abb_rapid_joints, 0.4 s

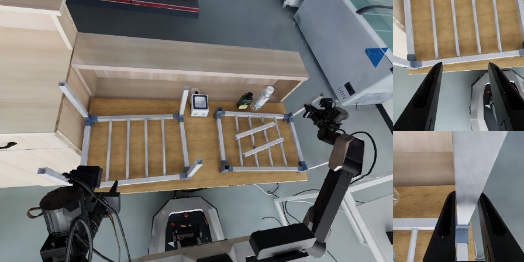R joints -32 146 -103 -28 24 -9, 591 -623 228, 92 -11 -37, -10 -99 5, 20. L joints 0 62 -58 34 -6 5, 257 318 419, 70 -10 -71, -14 -99 1, 44. Camera 161 186 947, 39 -22 -89, -14 -97 18
T_ROB_R: MoveAbsJ [-31.6,146.2,-103.4,-28.3,24.1,-9.3], vmax, fine, tool0;
T_ROB_R: g_MoveTo 19.9;
T_ROB_L: MoveAbsJ [-0.1,62.3,-58.3,33.6,-5.8,5.1], vmax, fine, tool0;
T_ROB_L: g_MoveTo 43.8;

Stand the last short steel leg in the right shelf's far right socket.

T_ROB_R: MoveAbsJ [-31.9,149.7,-111.8,-20.8,25.0,-8.8], vmax, fine, tool0;
T_ROB_R: g_MoveTo 0.0;
T_ROB_L: g_MoveTo 43.5;
